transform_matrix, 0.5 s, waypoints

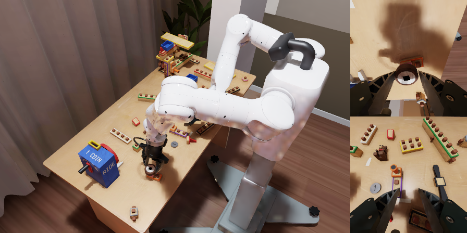R 387 17 65, 51 5 -86, 8 -100 -1, 44. L 374 339 55, 1 26 -97, -100 4 0, 51. Camera -79 816 1036, 39 -58 -71, -83 -56 0
right matrix: 0.855 0.082 0.512 0.387 0.064 -0.997 0.052 0.017 0.515 -0.012 -0.857 0.065; gripper: 0.044
left matrix: -0.038 -0.999 0.011 0.374 -0.965 0.039 0.260 0.339 -0.260 0.000 -0.966 0.055; gripper: 0.051

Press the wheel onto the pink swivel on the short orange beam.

right matrix: 0.855 0.081 0.511 0.387 0.064 -0.997 0.052 0.017 0.514 -0.012 -0.858 0.065; gripper: 0.045
left matrix: -0.036 -0.999 0.008 0.374 -0.965 0.037 0.258 0.339 -0.258 0.002 -0.966 0.050; gripper: 0.010
